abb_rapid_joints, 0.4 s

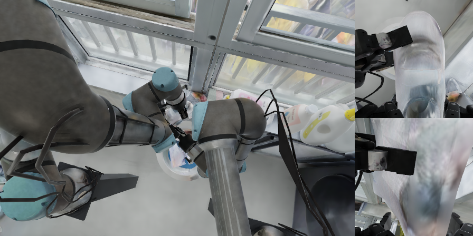R joints 112 1 110 -282 -55 -113, 367 111 208, 53 84 -14, 19 -27 -94, 88. L joints 44 -54 127 -173 -97 7, 428 52 250, 4 -21 -98, 80 59 -9, 60. Camera 155 3 1097, 26 7 -96, 27 -96 0
T_ROB_R: MoveAbsJ [112.0,1.4,109.9,-281.9,-54.6,-113.3], vmax, fine, tool0;
T_ROB_R: g_MoveTo 87.6;
T_ROB_L: MoveAbsJ [44.0,-54.5,126.9,-173.1,-96.8,6.5], vmax, fine, tool0;
T_ROB_L: g_MoveTo 60.1;

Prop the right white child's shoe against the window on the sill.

T_ROB_R: MoveAbsJ [99.0,7.0,120.2,-295.7,-41.8,-116.4], vmax, fine, tool0;
T_ROB_R: g_MoveTo 87.3;
T_ROB_L: MoveAbsJ [44.0,-54.4,126.9,-173.2,-96.8,6.6], vmax, fine, tool0;
T_ROB_L: g_MoveTo 19.8;
